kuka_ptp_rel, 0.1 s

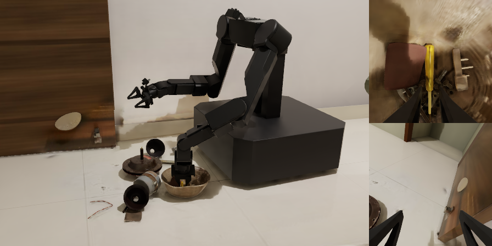R joints -7 20 3 -89 -2 14 18, 516 -275 294, 95 15 -28, 24 -91 33, 79. L joints 37 -18 -54 40 -46 -60 17, 416 200 34, -7 -25 -97, -95 32 -1, 24. Camera 960 1679 902, -33 -88 -34, -94 35 0

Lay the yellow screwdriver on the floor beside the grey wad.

R: GRIP(79.8)
L: PTP_REL {A1 0.07, A2 0.40, A3 -0.29, A4 -0.96, A5 -0.26, A6 0.69, A7 0.45}
L: GRIP(24.5)
